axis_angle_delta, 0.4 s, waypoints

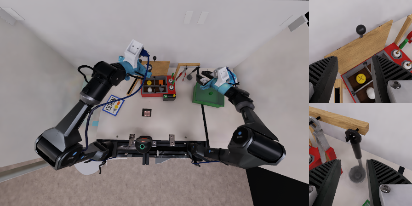R 465 -316 170, 78 47 -42, 52 -85 1, 34. L 446 38 281, 69 -37 -63, -50 -86 -4, 45. Camera 115 -16 691, 28 -1 -96, 2 -100 1

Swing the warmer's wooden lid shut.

right position: -7.2 4.2 1.4; rotation: -0.04 0.10 -0.99 10.0; gripper: 3.5
left position: 4.3 -4.8 -1.5; rotation: 0.35 -0.18 0.92 14.8; gripper: 4.5
